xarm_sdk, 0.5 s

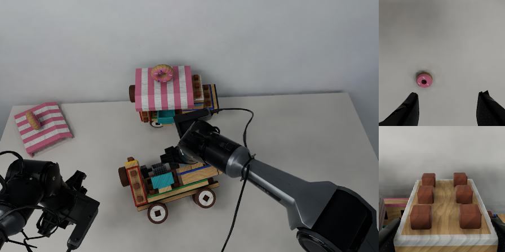R 351 4 126, 33 8 -94, 25 -97 0, 63. L 221 277 125, 3 4 -100, -91 41 -1, 44. Camera 14 15 800, 54 -3 -84, -5 -100 0
right.set_servo_cartesian([351.3, 4.1, 126.0, -179.9, -19.6, 14.3])
right.set_gripper_position(540)
left.set_servo_cartesian([220.6, 277.4, 125.0, -179.2, 3.1, -114.2])
left.set_gripper_position(376)

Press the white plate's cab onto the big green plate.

right.set_servo_cartesian([351.3, 4.1, 126.1, -180.0, -19.7, 14.3])
right.set_gripper_position(191)
left.set_servo_cartesian([258.2, 296.6, 99.1, -178.9, 0.4, -108.3])
left.set_gripper_position(372)
